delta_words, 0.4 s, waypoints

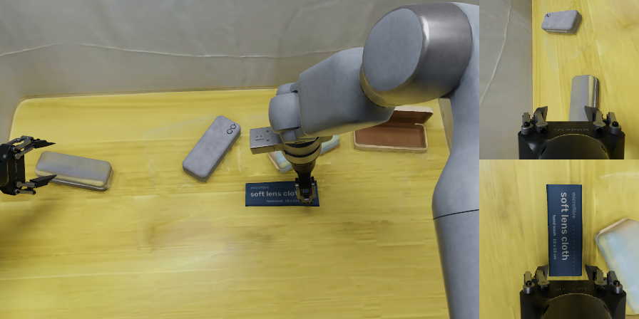R 144 994 460, 17 99 0, 0 0 100, 63. L -369 888 476, 42 71 57, -4 64 -76, 64. Camera 1012, 0 88 47, 100 0 0

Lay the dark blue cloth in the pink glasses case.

R left 1 down 8 near 2 tipaway 0 close 25 L right 0 tipaway 0 close 1
